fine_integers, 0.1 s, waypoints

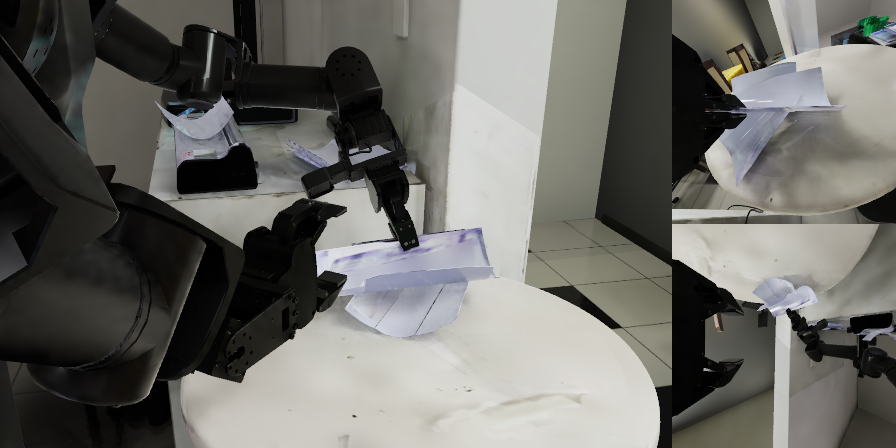R 306 -150 212, 70 72 0, 0 -1 100, 70. L 500 151 76, 17 -70 -70, 22 72 -66, 4. Camera 164 -751 462, 22 91 -35, 97 -23 0
30643,-14991,21212,7205,17640,17749,6963,50034,15100,7597,2012,26850,-10795,376

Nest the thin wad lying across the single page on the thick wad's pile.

30565,-14937,21236,7185,17558,17783,7050,49903,15062,7501,2014,26973,-10636,0
